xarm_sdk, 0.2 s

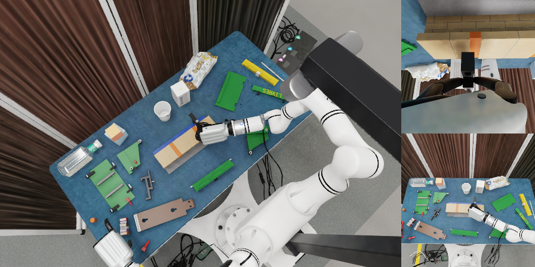R 453 -54 114, 76 -5 -65, 6 100 0, 15, tips -10 81 127, -8 120 133, -15 88 81, -33 87 76, -52 92 73. L 321 432 187, 53 -15 -84, 85 10 52, 103, tips -8 39 137, -9 158 146, 6 89 89, 23 90 84, 42 97 82. Camera 139 207 1201, 26 -21 -94, -64 -77 0
right.set_servo_cartesian([453.4, -54.5, 113.5, -179.7, 49.5, 176.7])
right.set_gripper_position(123)
right.move_thumb(-9.6, 80.5, 127.2)
right.move_index(-8.1, 119.9, 133.0)
right.move_middle(-15.0, 88.0, 80.7)
right.move_ring(-32.9, 87.4, 75.9)
right.move_little(-51.9, 92.2, 72.7)
left.set_servo_cartesian([320.8, 432.3, 186.6, 148.4, 10.2, 90.4])
left.set_gripper_position(850)
left.move_thumb(-8.1, 39.3, 136.7)
left.move_index(-9.5, 157.7, 145.7)
left.move_middle(5.6, 89.0, 88.8)
left.move_ring(23.4, 90.3, 84.2)
left.move_little(41.9, 97.1, 81.7)

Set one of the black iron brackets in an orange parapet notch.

right.set_servo_cartesian([454.0, -47.1, 108.3, -179.7, 49.9, 178.1])
right.set_gripper_position(0)
right.move_index(-8.1, 120.5, 133.2)
